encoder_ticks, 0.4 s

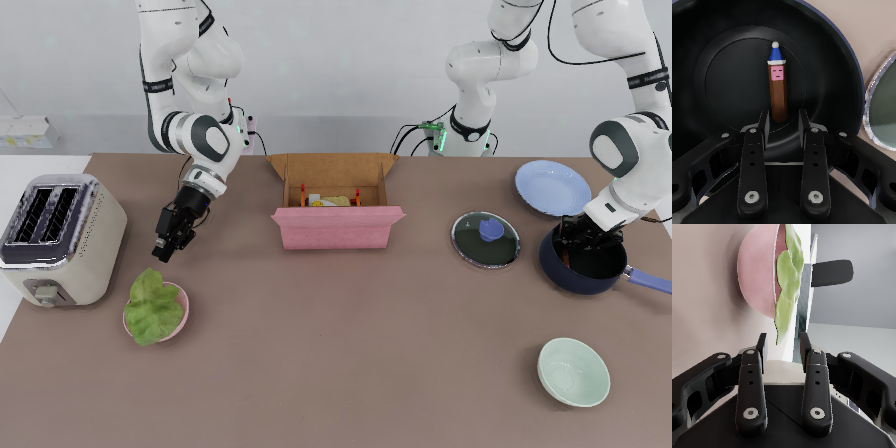R joints -13 1 23 -154 -141 123 74, 556 -412 80, 90 -37 -22, 20 -8 98, 34. L joints 5 6 8 -126 -7 127 36, 504 543 51, -5 -10 -99, -26 -96 11, 32. Camera 1052 -32 900, -58 1 -81, 0 100 2
1897,2063,2309,299,447,3443,2887,34,2104,2116,2141,615,1965,3495,2461,32

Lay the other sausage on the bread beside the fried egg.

1897,2063,2309,299,447,3443,2887,34,2111,2161,2135,618,1933,3537,2494,32
